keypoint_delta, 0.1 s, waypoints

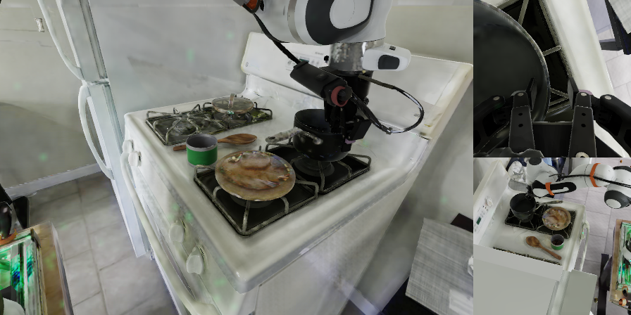R 249 248 472, 15 99 3, 19 0 -98, 42. Camera 354, 2 53 84, 100 -4 0

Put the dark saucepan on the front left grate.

R506505505511500459495500542
